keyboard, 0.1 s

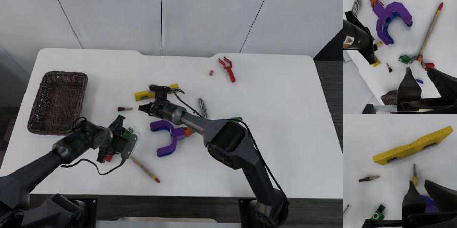R -29 852 401, -6 92 39, 100 8 -4, 33. L -167 763 239, 14 96 24, -40 28 -87, 46. Camera 903, 2 91 41, 100 -3 0

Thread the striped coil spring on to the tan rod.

L> d2 f19 s4 k4 e3 j3
